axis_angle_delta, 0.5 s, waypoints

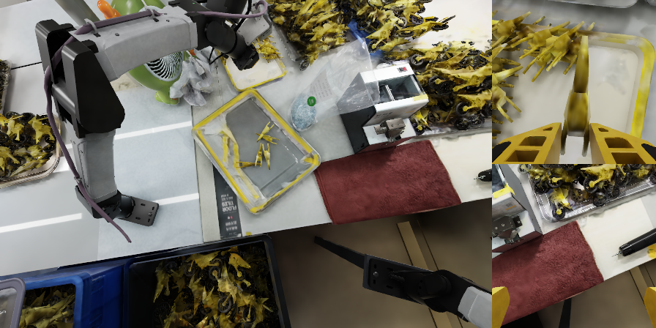R 280 -443 303, 47 -1 -88, 0 -100 1, 94. L 538 129 85, 54 -29 -79, -66 -73 -18, 18. Camera 78 2 540, 24 13 -96, 23 -97 -7

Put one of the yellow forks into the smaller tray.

right position: 0.0 0.0 0.0; rotation: -0.15 -0.87 0.47 0.1; gripper: 9.4
left position: 4.1 2.6 -3.0; rotation: 0.01 -0.15 0.99 5.9; gripper: 0.0
